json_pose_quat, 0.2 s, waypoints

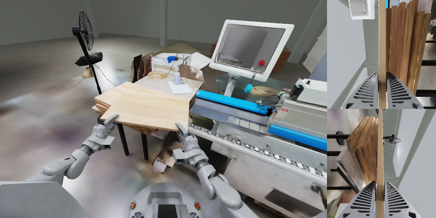R 318 -59 147, 94 33 1, 0 -1 100, 23. L 391 302 149, 95 -31 2, 2 1 -100, 21. Base. Camera -224 26 665, 81 -1 -59, 0 -100 1
{"right": {"position": [0.318, -0.059, 0.147], "rotation": [0.409, 0.410, 0.573, 0.580], "gripper": 0.023}, "left": {"position": [0.391, 0.302, 0.149], "rotation": [0.424, -0.409, 0.570, -0.573], "gripper": 0.021}, "base": [0.000, 0.000, 0.000]}

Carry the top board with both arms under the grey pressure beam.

{"right": {"position": [0.323, -0.070, 0.147], "rotation": [0.422, 0.415, 0.563, 0.577], "gripper": 0.000}, "left": {"position": [0.374, 0.298, 0.147], "rotation": [0.438, -0.421, 0.558, -0.566], "gripper": 0.000}}
